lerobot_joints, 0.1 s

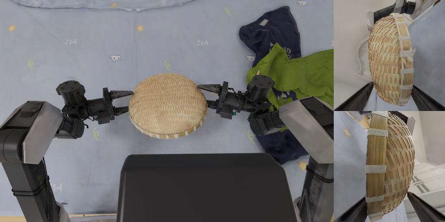R joints 15 120 -51 -63 57 -93, 415 -80 147, 28 95 -14, 37 3 93, 63. L joints -2 120 -47 -61 -71 95, 403 156 131, 24 -96 -16, -43 5 -90, 64. Camera 176 36 750, 29 -1 -96, -2 -100 0
{"right_j1.pos": 15.0, "right_j2.pos": 119.9, "right_j3.pos": -51.3, "right_j4.pos": -63.4, "right_j5.pos": 57.2, "right_j6.pos": -92.8, "right_grip.pos": 66, "left_j1.pos": -2.0, "left_j2.pos": 119.9, "left_j3.pos": -47.4, "left_j4.pos": -60.6, "left_j5.pos": -70.7, "left_j6.pos": 95.2, "left_grip.pos": 68}

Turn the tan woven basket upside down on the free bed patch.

{"right_j1.pos": 16.4, "right_j2.pos": 121.9, "right_j3.pos": -48.0, "right_j4.pos": -65.8, "right_j5.pos": 56.4, "right_j6.pos": -102.5, "right_grip.pos": 81, "left_j1.pos": -2.2, "left_j2.pos": 120.6, "left_j3.pos": -45.0, "left_j4.pos": -63.5, "left_j5.pos": -70.0, "left_j6.pos": 106.0, "left_grip.pos": 59}
